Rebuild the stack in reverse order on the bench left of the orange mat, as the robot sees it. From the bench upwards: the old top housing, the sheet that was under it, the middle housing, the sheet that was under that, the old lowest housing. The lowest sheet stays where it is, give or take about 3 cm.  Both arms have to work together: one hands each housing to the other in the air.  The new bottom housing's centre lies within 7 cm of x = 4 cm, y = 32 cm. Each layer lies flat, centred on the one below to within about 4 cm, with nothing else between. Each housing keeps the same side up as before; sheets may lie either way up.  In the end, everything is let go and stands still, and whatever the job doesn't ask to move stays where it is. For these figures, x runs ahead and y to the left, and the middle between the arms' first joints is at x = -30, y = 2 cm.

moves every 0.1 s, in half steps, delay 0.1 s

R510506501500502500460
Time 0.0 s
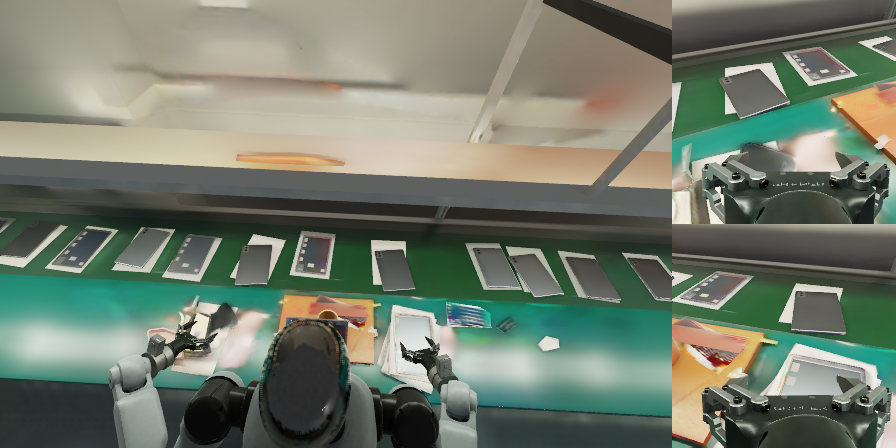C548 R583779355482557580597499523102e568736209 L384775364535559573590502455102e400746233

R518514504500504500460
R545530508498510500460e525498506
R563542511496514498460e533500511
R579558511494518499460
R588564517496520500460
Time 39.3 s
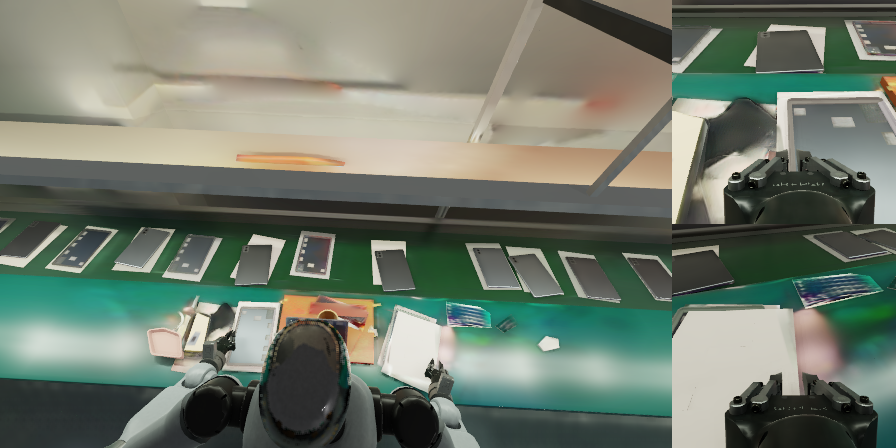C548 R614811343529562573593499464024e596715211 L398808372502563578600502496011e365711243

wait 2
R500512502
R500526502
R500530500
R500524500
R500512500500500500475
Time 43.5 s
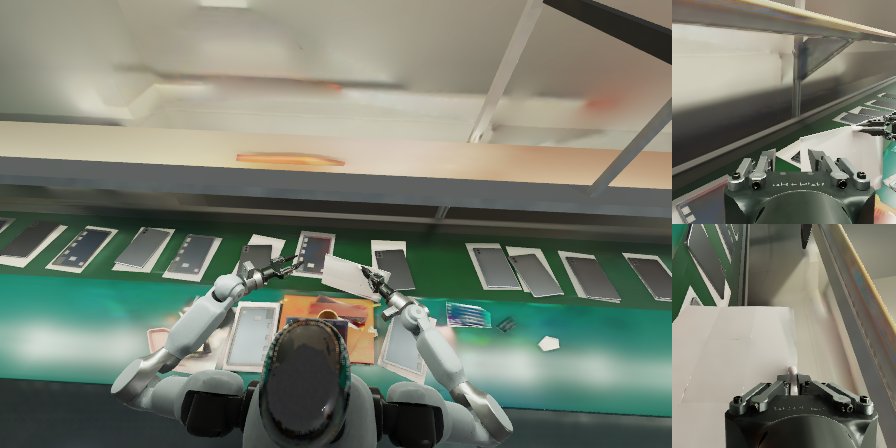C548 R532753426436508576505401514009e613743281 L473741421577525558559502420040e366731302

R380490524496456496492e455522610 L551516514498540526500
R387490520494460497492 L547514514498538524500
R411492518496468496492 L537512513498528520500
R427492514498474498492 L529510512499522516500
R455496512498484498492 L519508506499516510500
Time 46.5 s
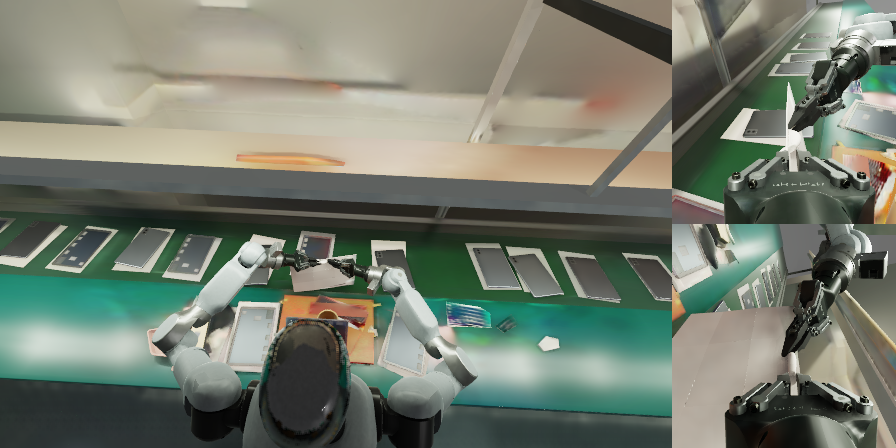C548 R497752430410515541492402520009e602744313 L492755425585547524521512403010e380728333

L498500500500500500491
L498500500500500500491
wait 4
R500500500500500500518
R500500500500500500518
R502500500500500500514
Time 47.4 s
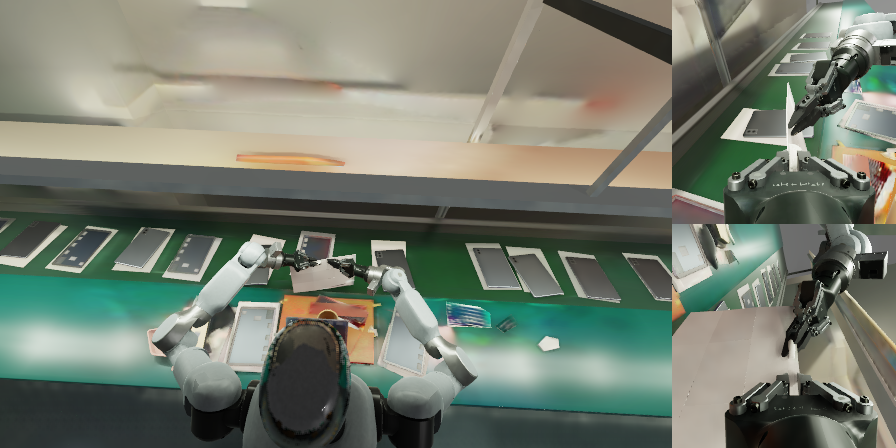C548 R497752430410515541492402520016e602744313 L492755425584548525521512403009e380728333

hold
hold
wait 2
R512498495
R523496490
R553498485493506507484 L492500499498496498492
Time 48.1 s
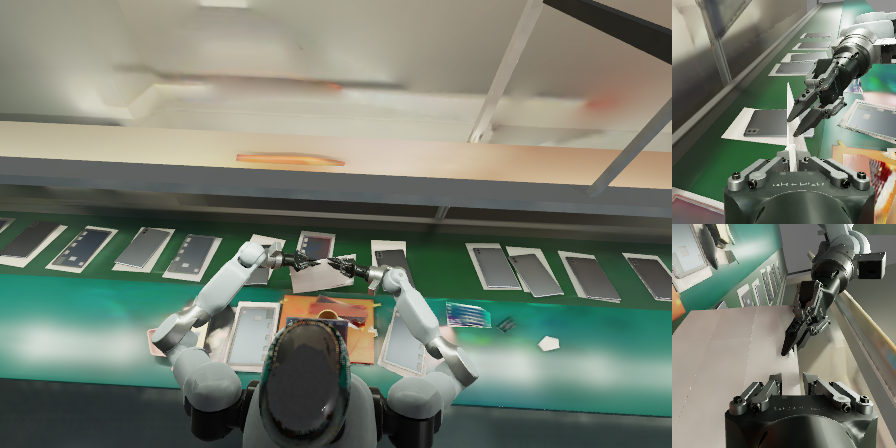C548 R498751430410515541492402520024e603744312 L492755425585548525521512403009e379729332

R575502482485512511484 L484502499496494496492
R590520494473522518489e549476442 L462502503491484493492
R589528504466530525500e539482444 L448500504489478489492
R587538505462530525500 L426502502485470487492
R583534505460530527500 L414500501481464484492
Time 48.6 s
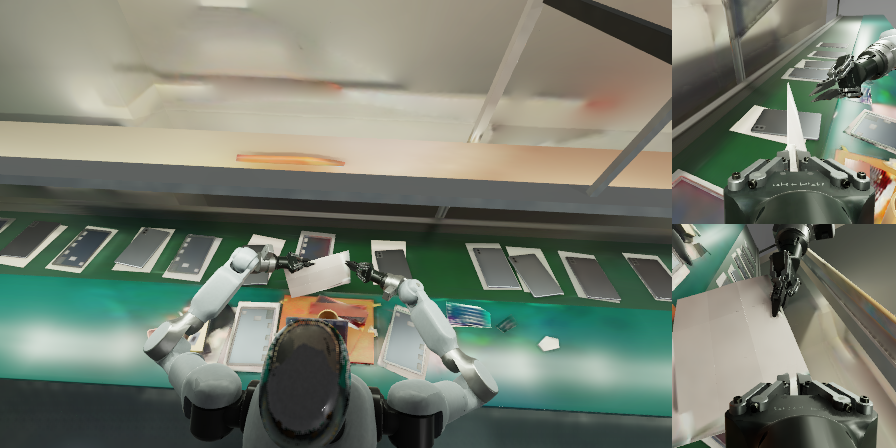C548 R519754430417510555515409539009e612740301 L484755425584543532534502406009e374729325

R587532509462532527500 L400502499476458482492
R585532507462530527500 L394502499476454480492
R587532507462530529500 L391502497476454480492
R587530507462530527500e508500457 L391502497474456478492e453454420
R588534496462530527500e508498453 L395502493474456478492e453438426
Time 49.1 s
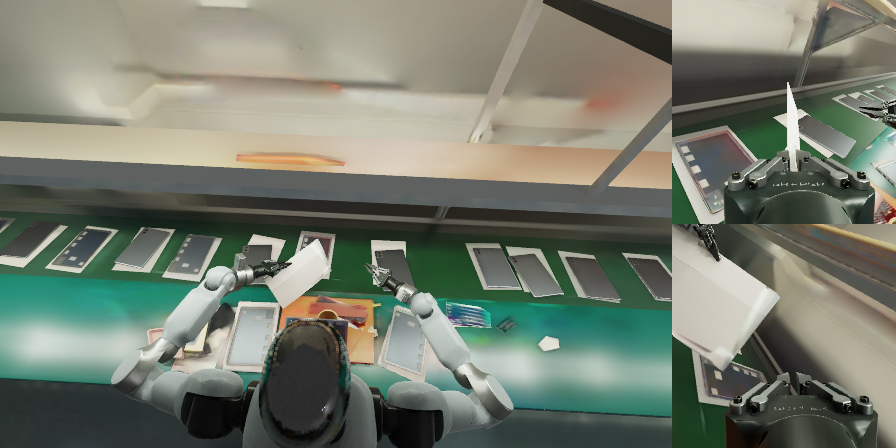C548 R543762433433512573551436558009e617737289 L458754426575537555565472430009e363726303

R588530490462532529500 L397506489476454482492
R594536478466534527500 L415508469476456482492
R594534470474536524500 L428506456474456480492
R598542453478540522500 L446506436483466485492
R598542443482540522500e505482417 L459508421493476491492
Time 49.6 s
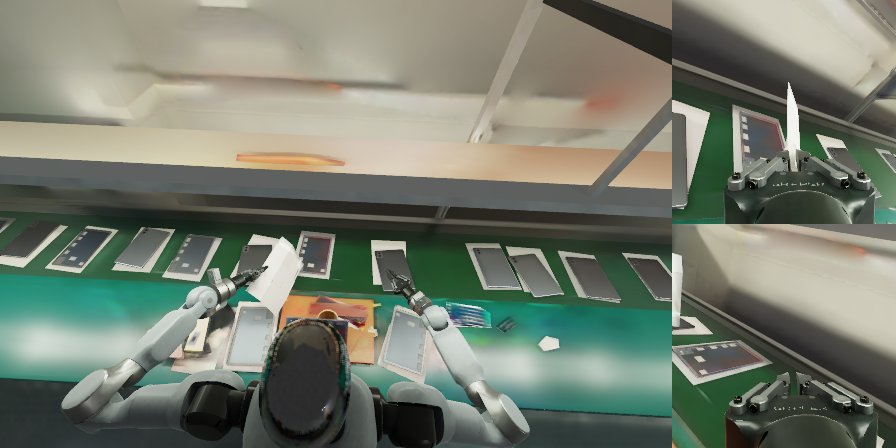C548 R569771429455521587582470550009e620733275 L434755420555539574579446470009e355710282

R596548430482540522500e499482414 L472510402495480492492
R596548424482544524500 L481506391497480494492
R583552413480542522500 L498500380499482494492
R570552408480540520500 L505504371499482492492
R558554399477534512500 L509506367499482492492
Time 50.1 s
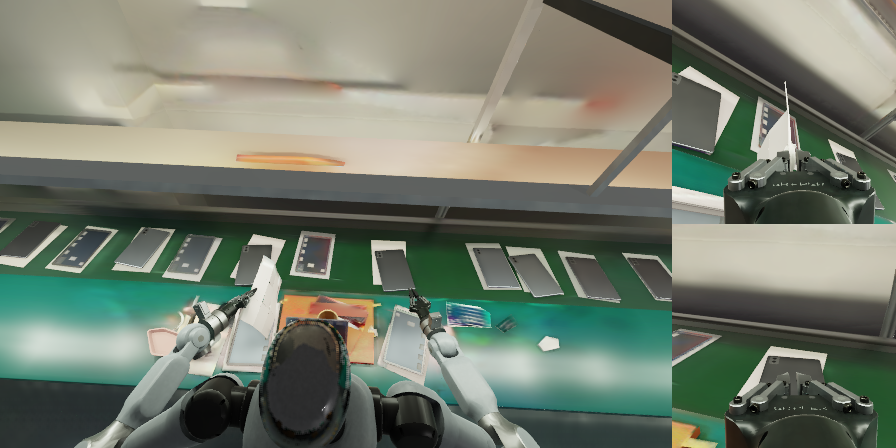C548 R597784408490531594599497512009e620726253 L427759390541538583579440489009e367715243

R547556394476530504500 L509504367499482494492
R532556387474530502500e473480422 L499526400500486496492
R522558380474530504500e461492419 L490548433500492496492
R517556376474530506500 L459562467
R519558376474532506500 L431566488
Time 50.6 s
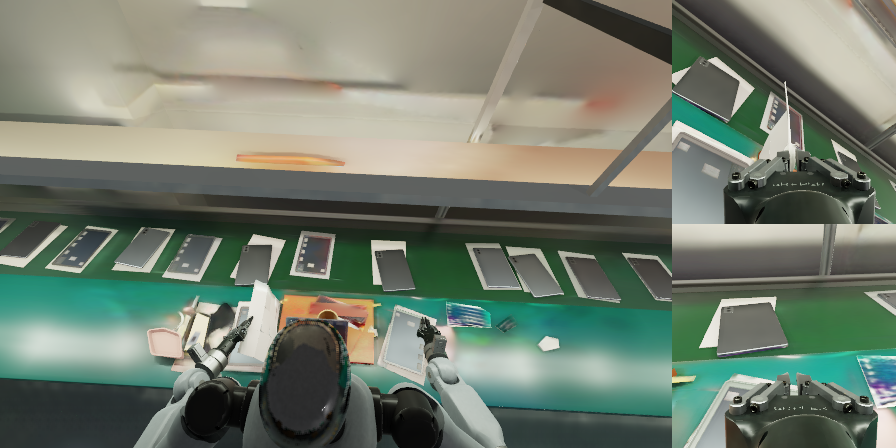C548 R607798381512550586599499486009e616721237 L426765368534536587577436496009e385709218

R513560398480526504500 L418566501
R509568417482520504500 L418570503
R504554453490510503500e472520478 L424576503
R498540482e479524490 L428582500
R498518498 L436586501
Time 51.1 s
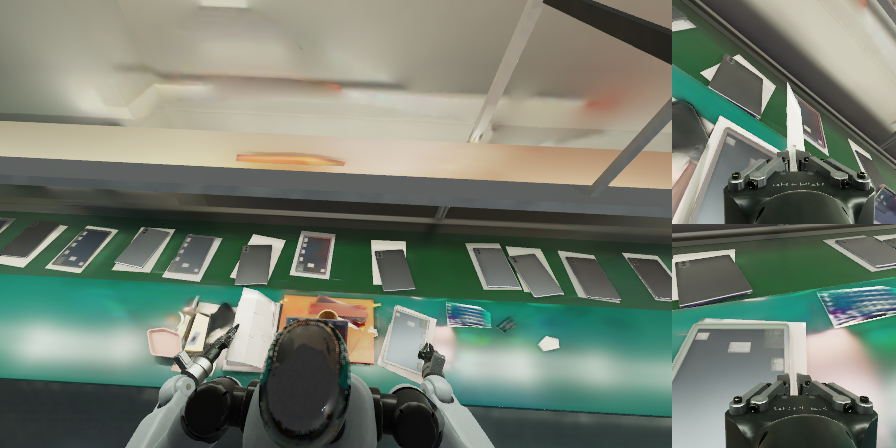C548 R610812361525562575595499469009e609721227 L409781368534536587577436496009e382713221

R498506500 L444590501e496546526
L460586499e504548524
L472582498
L484558497
L490540497
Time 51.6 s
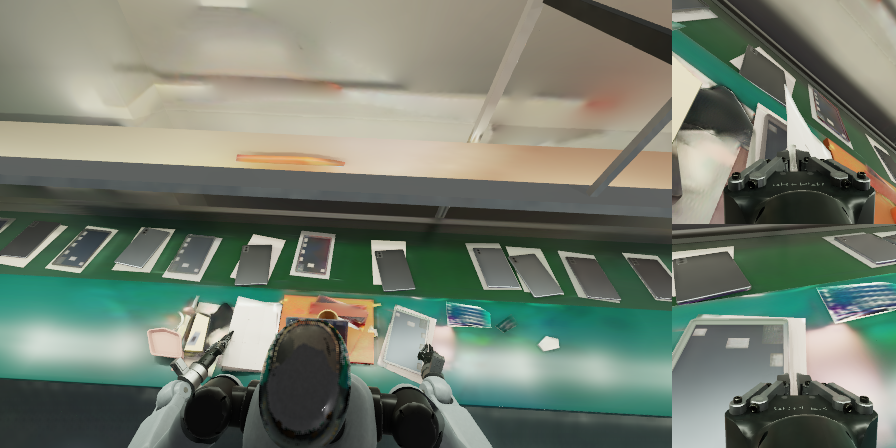C548 R611814361525562574595499469009e608722227 L400800368533536587577436497009e381722227

L494518501
L496508500
hold
hold
hold
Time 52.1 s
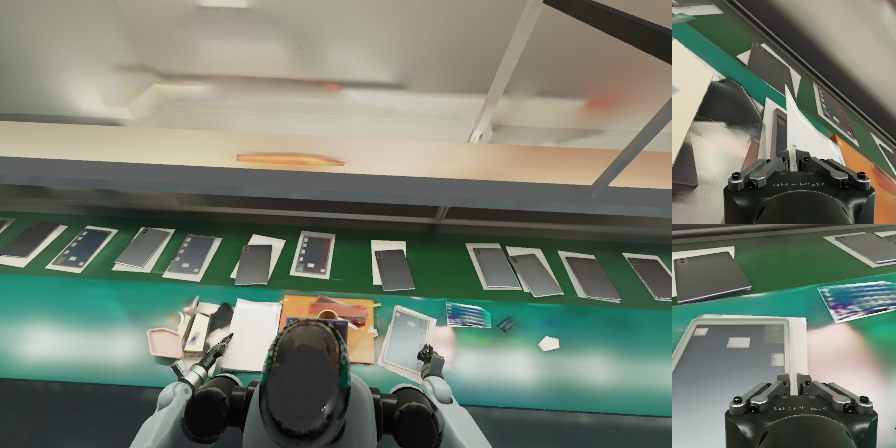C548 R610814361525562575595499469009e608723226 L399803368533537587577436498009e381724229

hold
hold
R500510500 L500500500500500500516
R500520500 L500500500500500500516
R500522498 L472478502500500500513
R500516498 L444456503
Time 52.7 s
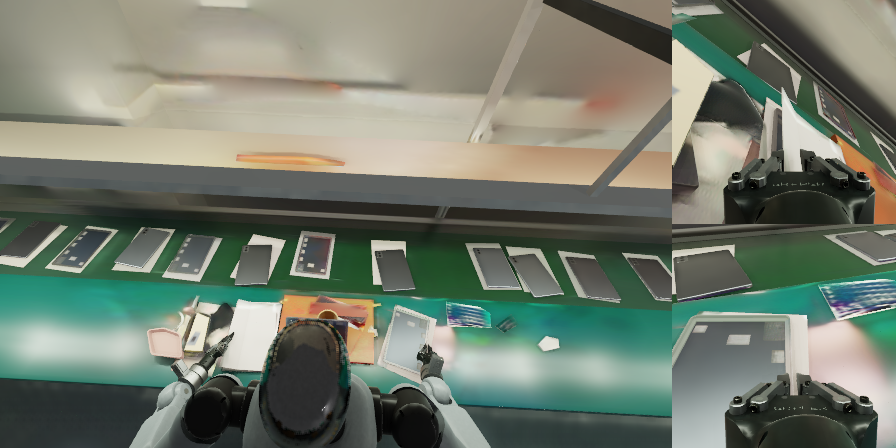C548 R610816361525562575595499469009e608724227 L398803368533537587577436497021e381724229

R500508500 L456466504
L486492499
R502504498500500500490
R502504498500500500490
R502502498
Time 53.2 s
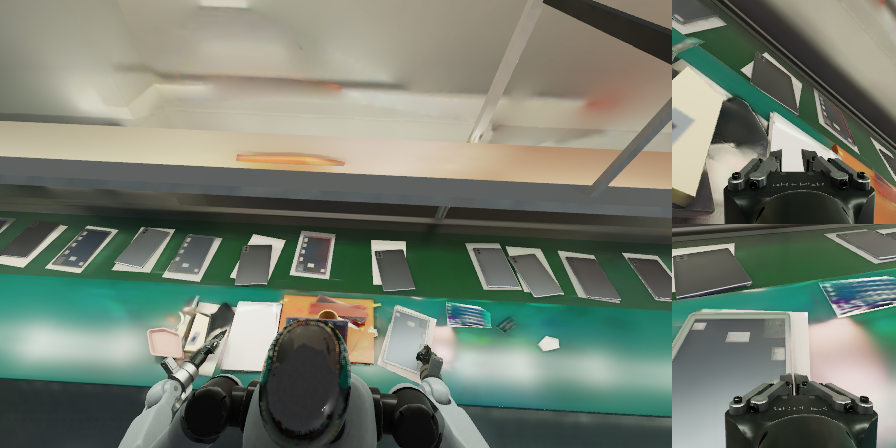C548 R610817361525561575595499469003e607725227 L392798369533537587577437497024e379720229

hold
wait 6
R500492498 L505494510500500504487
R500480500 L510488519503500508487
R499450506 L522468546507502515491
R497424516 L532454566510502521500
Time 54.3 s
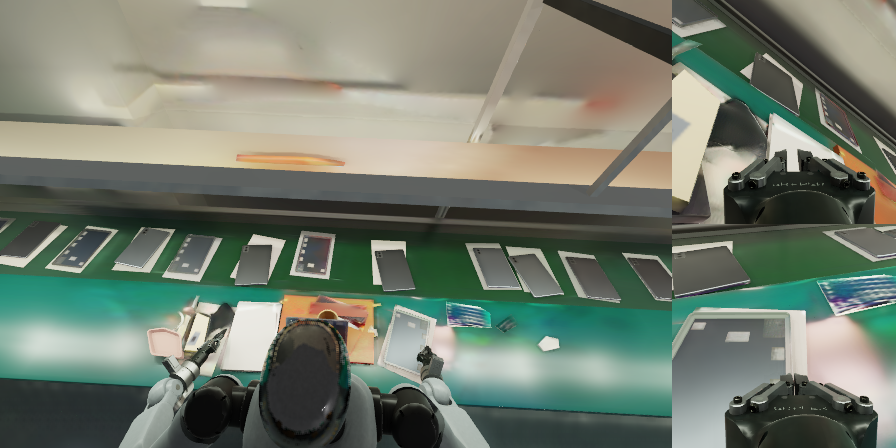C548 R610816360525563574595499469003e608723227 L393797371531538587580440498013e379721229

R483408554512490497498 L547436584512504525500
R469408581518482496498 L552432592513504529500
R461410604522478496498 L555426598515506531500
R458414614526478496498e516530547 L554428596515506531500e485542558
R456416616526476498498e515538553 L554432596515504531500e488546565
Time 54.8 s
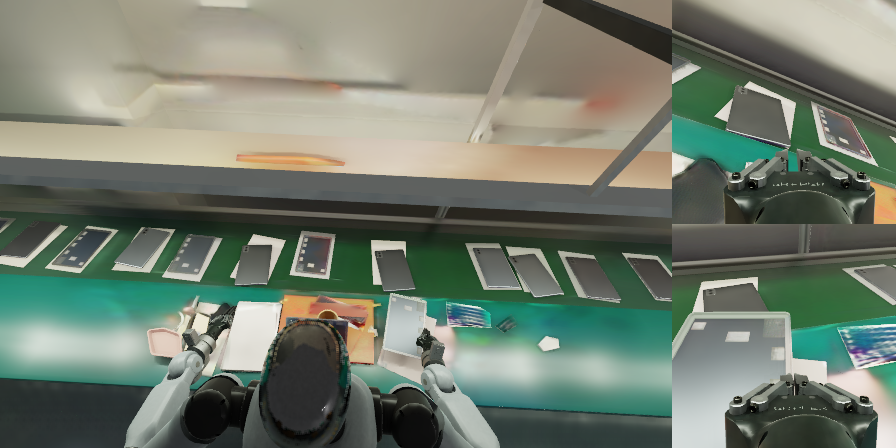C548 R605797376518554582598500480003e612721232 L402784393523537590593463491012e374726239

R457420612524478498498 L554430596515502529500
R455420610526478496498 L560434587515504529500
R449422607526476496498 L563440581515504531500
R438434594524478496498 L572450568513504529500
R429438586524480496498 L579454559510504525500
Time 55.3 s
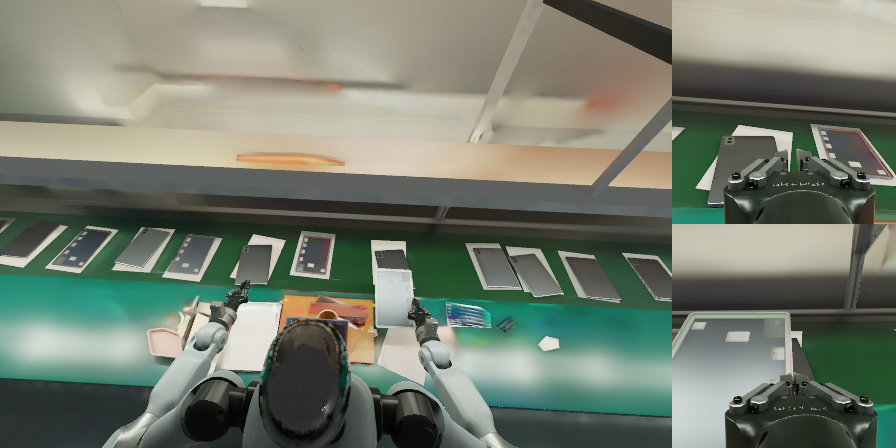C548 R593779403501536593600499500003e615730246 L415769415515532594599492487012e371736259

R412452572514490499498 L590464544505500514500e530560574
R405460562506500501498e455584562 L598470538504496504500e550572566
R380462550504502504498e435596562 L611478525
R369466541506504503498 L614484516502496498500
R361470536506502503498 L619490508
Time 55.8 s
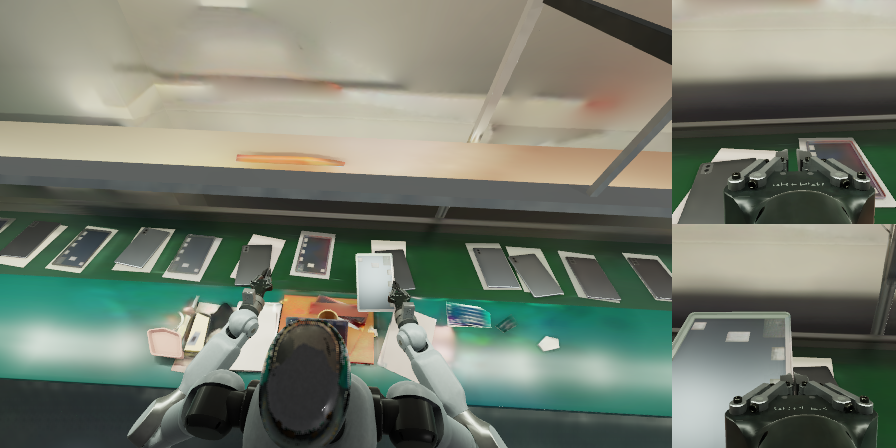C548 R567772419499530595600497502003e604749264 L441763425509530595599502490011e383752278

R358476532504502504498 L627490505502496498500
R358476530504502502498 L623492504
R358480530502502504498 L625498503500496500500e589544559
R374482527502502504498 L605500505
R388482526504504502498 L597500504500498500500
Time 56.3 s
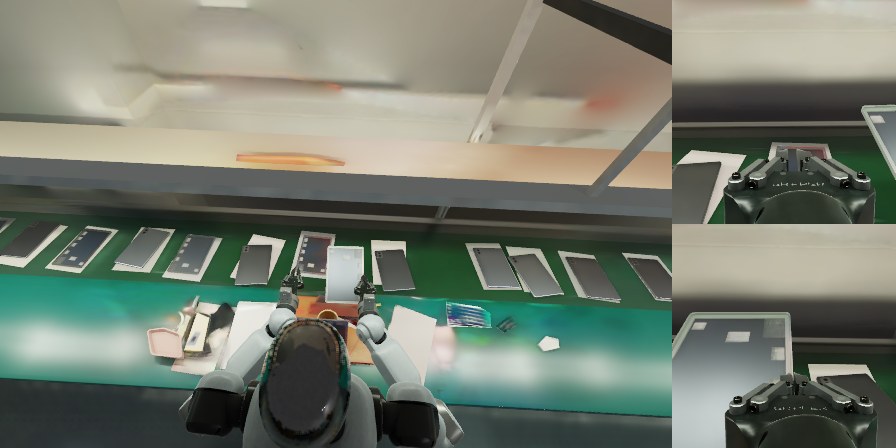C548 R537770425502530596600497499003e586764278 L469761426506529596600501493011e402765290

R425486518 L561502505
R449488512 L540502503
R483488508e502496524 L512500503e498496526
R492488505e512494519 L504500502e490494523
R502486504 L496498504
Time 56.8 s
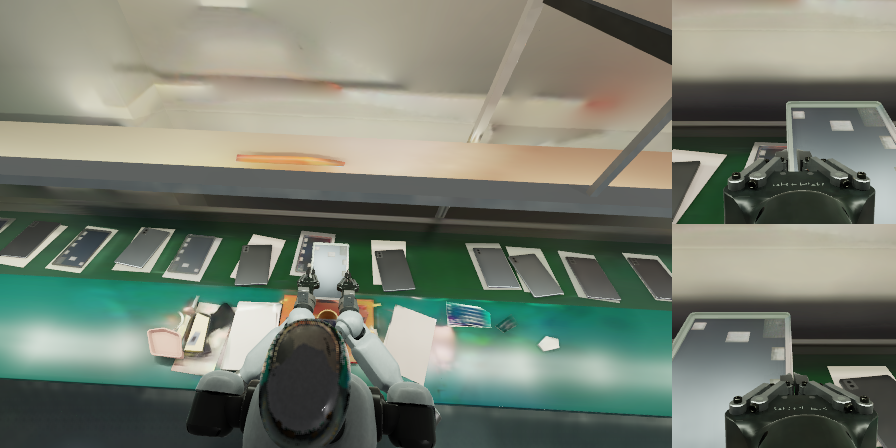C548 R523769428503529596600498497003e574769286 L482761426505529595600501494011e412768297

R502490502
R500490502
R500488502
R500490502
R500494502
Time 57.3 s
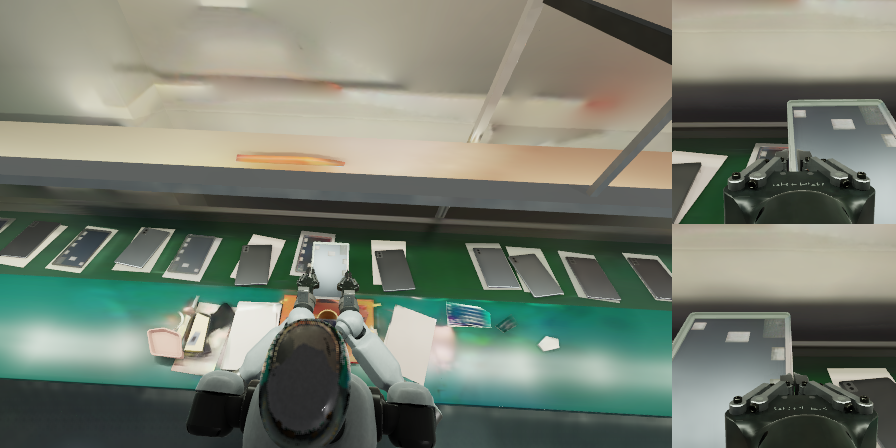C548 R523769428503528596600498497003e575768287 L482761426505529596600501494011e411768298

hold
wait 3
L498518502498498500500
L497534506
L499532508
L501526506e483492515
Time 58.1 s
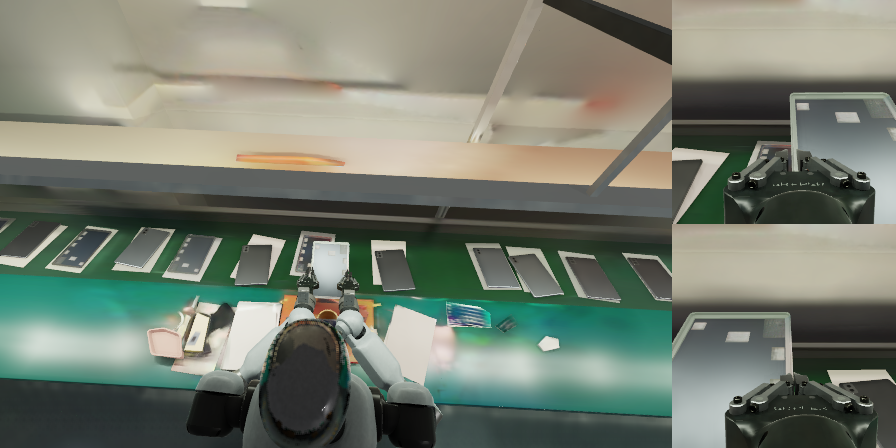C548 R523768428504528596600498497003e575768287 L481765427504530595600501495011e411767298

L500512504e480490520
L500506502
L500506500500500498489
L500506500500500498489
L500504498498500500495
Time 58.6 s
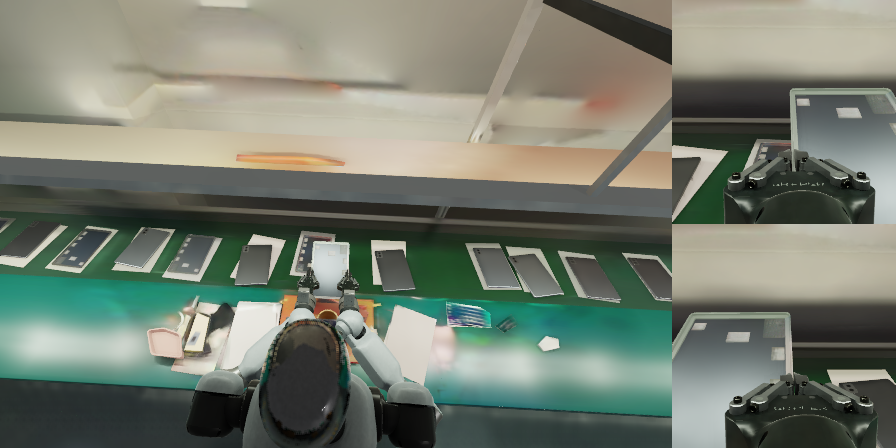C548 R523768428504528596600497497003e575768287 L482767428504529596600500495004e408766300

L498504500
hold
hold
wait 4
R502498500500500500514
R502498500500500500512
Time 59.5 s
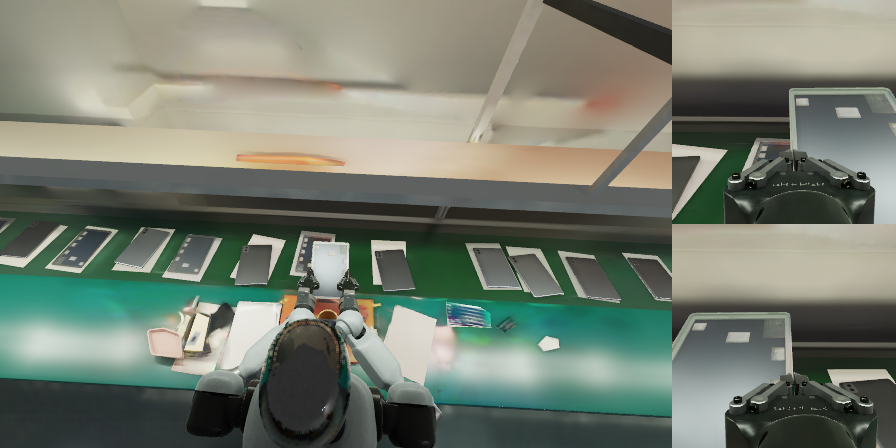C548 R523768428503528596600498497003e575768287 L482767428504530595600500495003e409766300

R500500500500500500508
R498508498 L502488500
R498508498 L502488500
R500506498 L502492500
R500506498 L502496500
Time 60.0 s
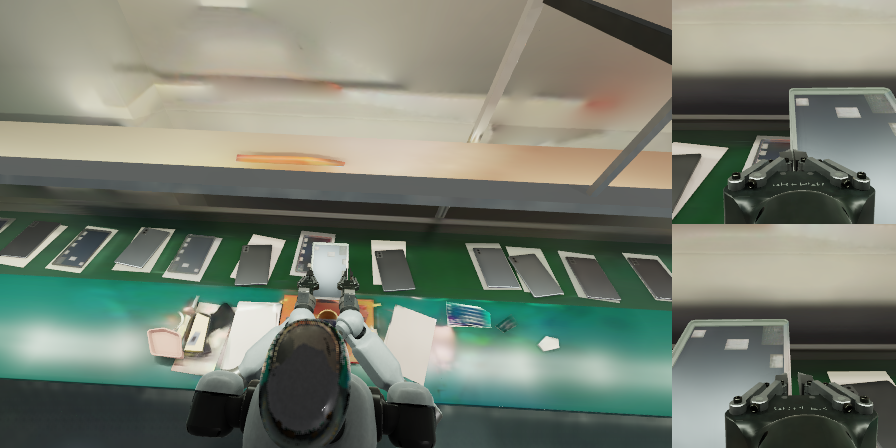C548 R523767428504527596600498497013e575768287 L481768428504531595600501495003e408766300

R500498496
R499492494
R509476489500500500540 L488498499
R519468484500500502540e535486507 L474500498e466486501
R549478484500500502540e566474494 L439502495e439476487
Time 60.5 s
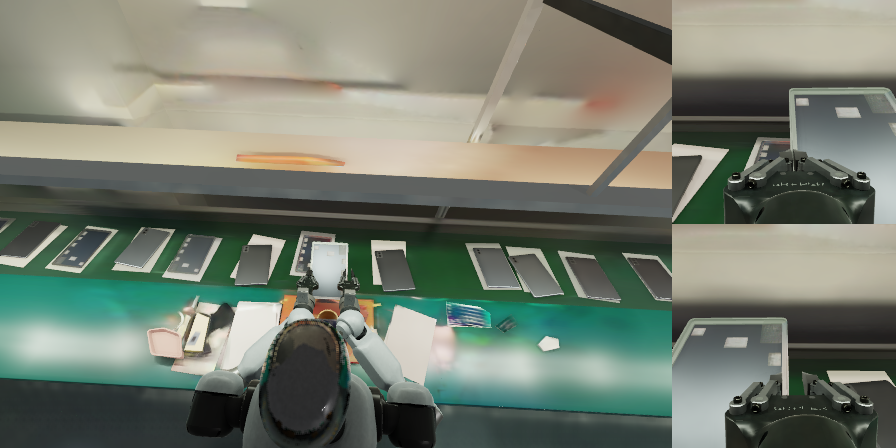C548 R525765426503529596600499497042e579767286 L479768428504530595600500495003e404764298

R571490488502496498540 L415500491
R585502487500496498540 L389500489
R585506485498498498534 L377500488
R583504485500498500519 L369500489
R583504487500498500508 L371500489
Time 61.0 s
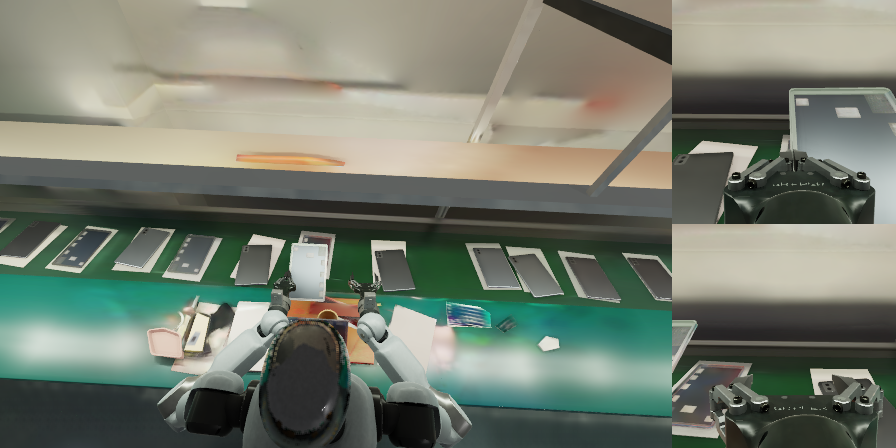C548 R541765423500529596600498500096e595759280 L454768426504530595600500495003e385755290

R587506485500498498500e571444460 L372502487502500502498e430436430
R585504485e567440458 L374506483e442434427
R585506485500496498500 L383518472
R583508485 L391522465
R589508486498498498500 L409538448490500503498
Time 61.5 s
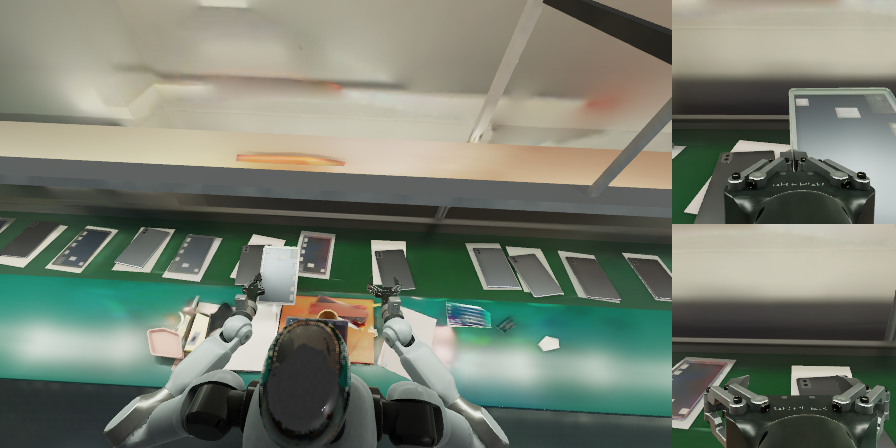C548 R562766419497529596600499503100e611745269 L423769421505528596600500495003e367736274

R585510487 L418546437482498504498e473432438
R587506487500498498500e529450459 L439552423480498502498e486444433
R585510483498498498500e525452460 L452556412478500502498
R582512475498498498500 L465566399476500502498
R574512470498496498500 L471568394476498502498
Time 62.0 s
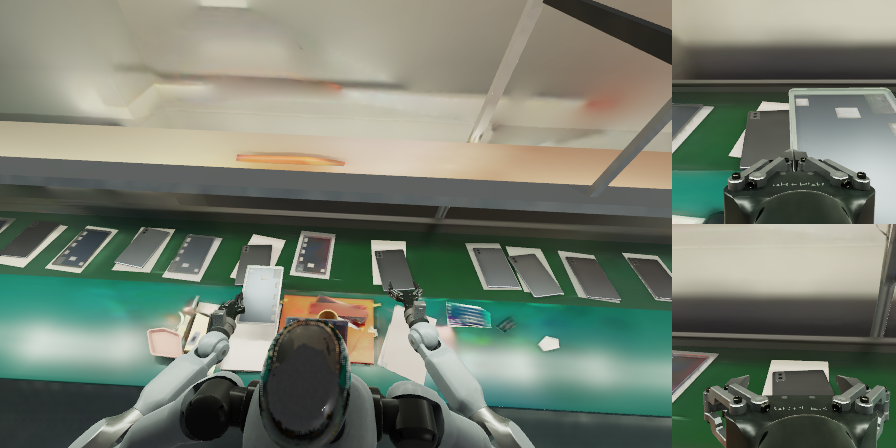C548 R582768415494530595600499506100e620731259 L406782402503543590600502496003e361719258

R562518455492496499500 L474574390476498500498e518466426
R556520445490496497500 L473570392476500500498e522468428
R543520436490494497500e508442449 L474570408478500500498
R536522431488494499500e493458438 L479566423482498502498
R527516445490498499500 L484564455490498501498
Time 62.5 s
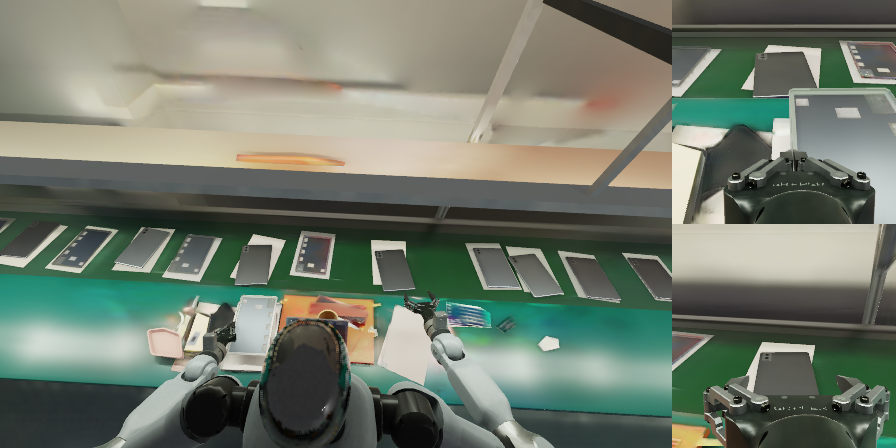C548 R596773402490537592599498511100e625715249 L400799377502560580600502496003e364710243

R519508466 L492566479
R505500486 L495548492
R501500494 L495534492e508520497
L498516496500500500514e508512495
L496510496500500500509
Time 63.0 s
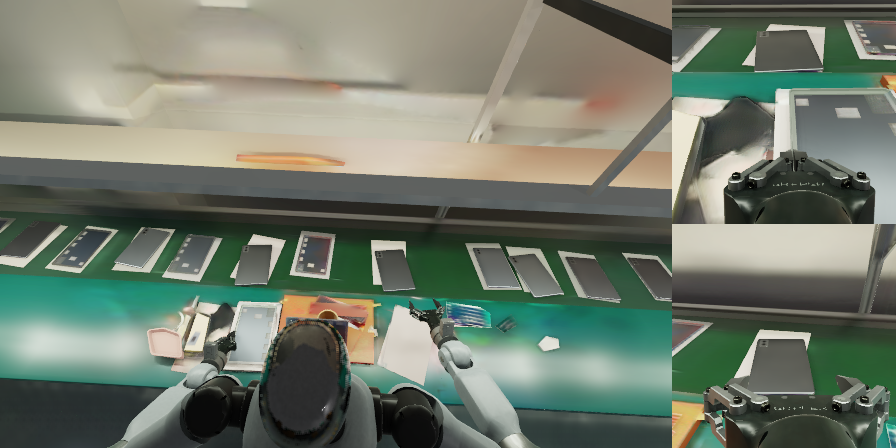C548 R599775396490541591599498511100e623712243 L399810373502562578600502496004e365713243

L498506496498500500506
L498506496
L498504496
hold
hold
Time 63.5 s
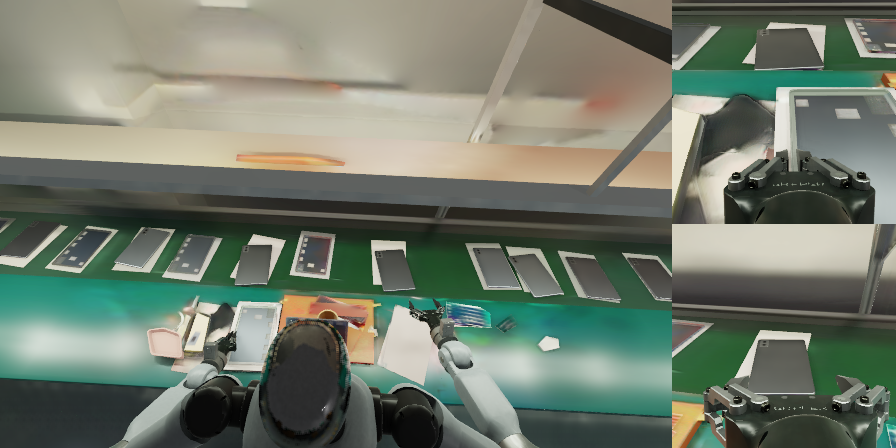C548 R599775396490540591599498512100e623712243 L399811373502563578600502496011e365713243

hold
hold
hold
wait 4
L500492500
L500482500
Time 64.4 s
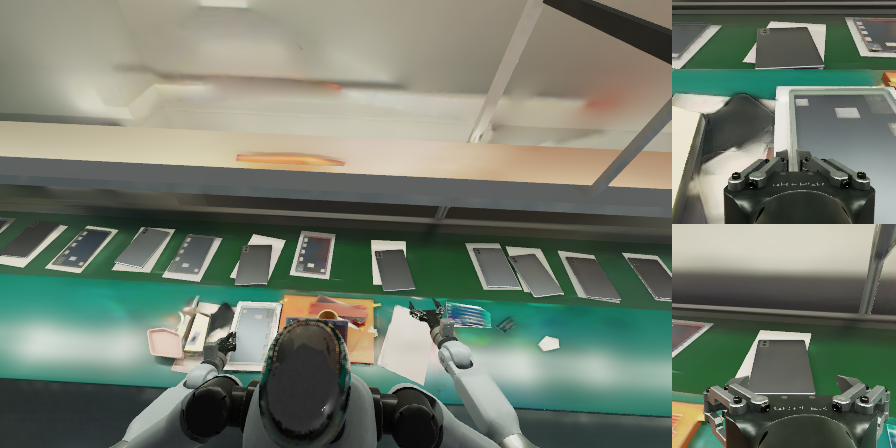C548 R599775396490540591599498512100e623712243 L398811372502563577600502497011e365711242

L500454502502502500540
L498432500502502500540
L485410493506512499540
L471400486508524497540
L456410484506522499540
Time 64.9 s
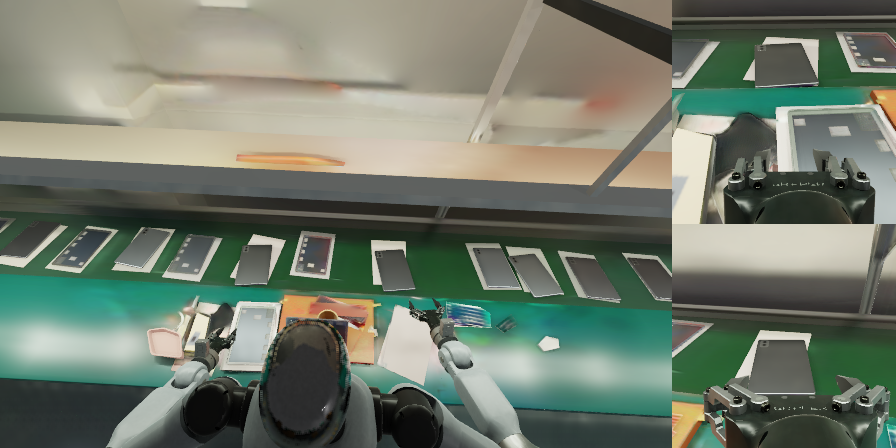C548 R599775396490540591599498512100e623712243 L396796371508561578599501489058e366703237

L457420486506518501537e530460451
L469446489504512502522e527484462
L475468494502506502510
L490486499
L494496501
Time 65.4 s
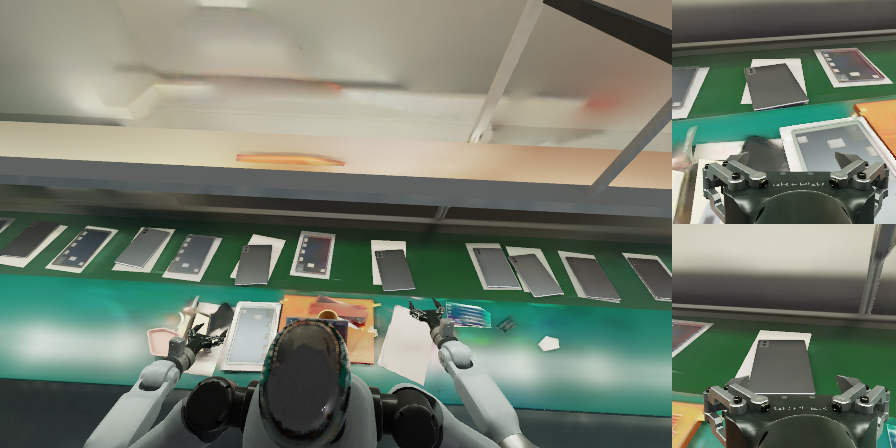C548 R599775396490540591599498512100e623712243 L389781368518559579597501477101e370693228

hold
hold
hold
hold
hold
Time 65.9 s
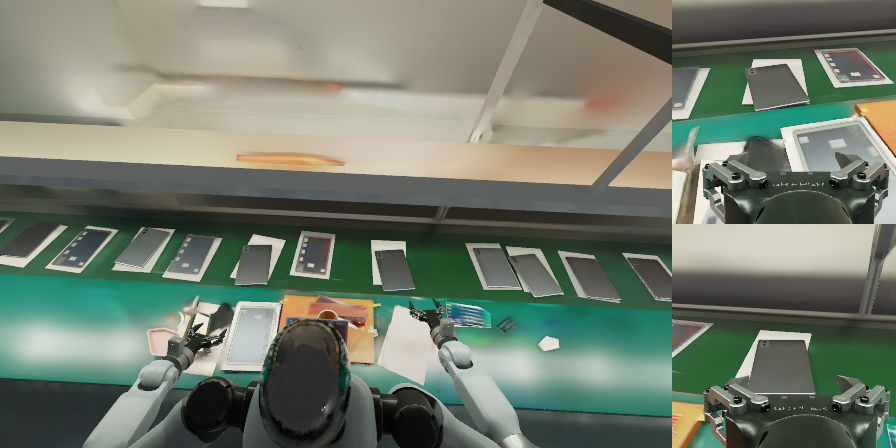C548 R599775396490540591599498512100e623712243 L389781368518559579597501477101e370693228

hold
hold
hold
hold
hold
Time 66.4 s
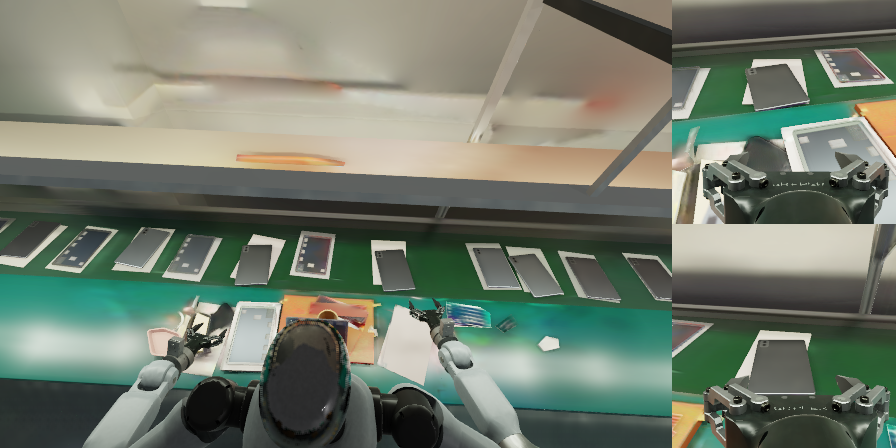C548 R599775396490540591599498512100e623712243 L389781368518559579597501477101e370693228

hold
hold
hold
hold
hold
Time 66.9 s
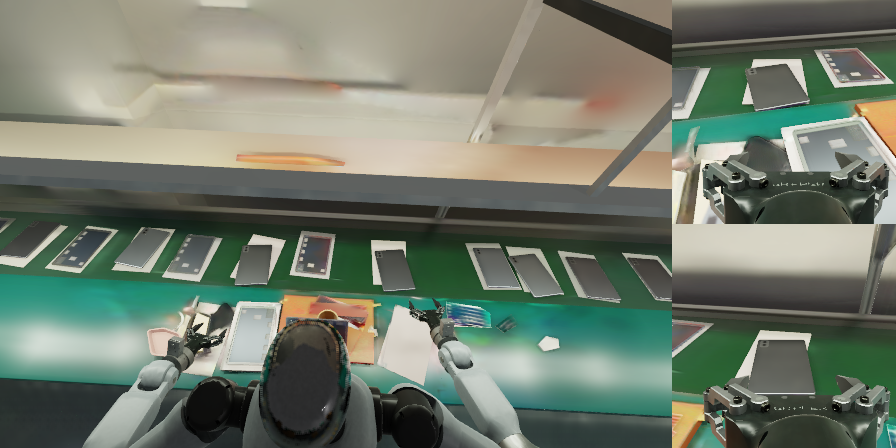C548 R599775396490540591599498512100e623712243 L389781368518559579597501477101e370693228

done
